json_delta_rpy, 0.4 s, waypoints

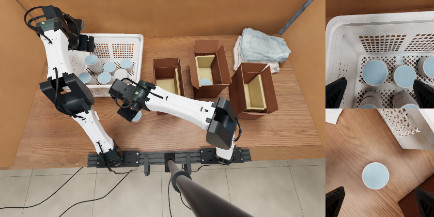R 221 166 147, 24 30 -92, 82 -58 2, 90. L 523 400 193, 51 -1 -86, -8 -100 -4, 90. Camera -27 33 790, 34 -1 -94, -3 -100 0

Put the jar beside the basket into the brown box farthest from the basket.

{"right": {"position": {"x": -6.2, "y": 4.4, "z": -22.7}, "rotation": {"roll": 0.9, "pitch": 0.9, "yaw": -0.4}}, "left": {"position": {"x": 3.0, "y": 20.6, "z": -22.9}, "rotation": {"roll": 0.3, "pitch": 1.3, "yaw": 2.5}, "grip": 1.00}}
